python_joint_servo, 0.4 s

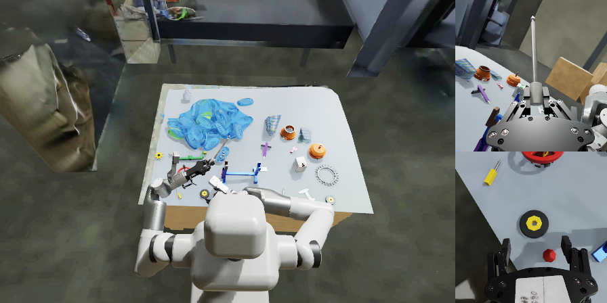R joints 47 33 -86 -116 71 35 -30, 322 106 64, 36 65 -67, 85 -53 -5, 67. L joints 7 25 -3 -108 -54 28 -53, 403 104 267, 45 -86 22, -83 -31 47, 16. Camera -122 19 1243, 51 1 -86, 3 -100 1
right.servo_j([0.822, 0.576, -1.499, -2.033, 1.239, 0.611, -0.521])
right.gripper.move(0.067)
left.servo_j([0.124, 0.445, -0.055, -1.887, -0.946, 0.484, -0.929])
left.gripper.move(0.016)

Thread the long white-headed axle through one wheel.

right.servo_j([0.828, 0.512, -1.492, -1.991, 1.230, 0.700, -0.540])
right.gripper.move(0.068)
left.gripper.move(0.005)
